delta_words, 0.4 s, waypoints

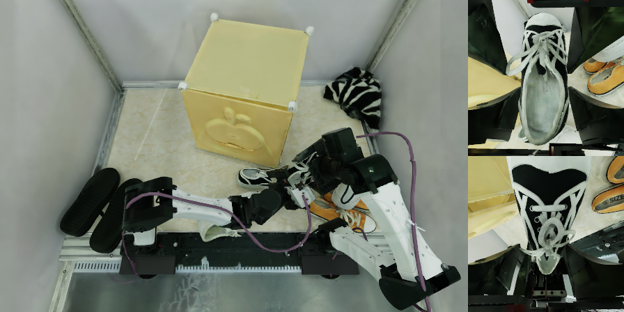R 201 705 345, -15 85 51, 53 50 -68, 85. L 174 751 340, 74 11 66, 53 51 -68, 80. Camera 945, -2 87 49, 100 2 0

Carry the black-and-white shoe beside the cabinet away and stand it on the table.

R right 44 up 50 near 16 cw 1 tipright 4 open 1 L right 2 up 30 near 7 tipaway 1 tipright 6 close 41
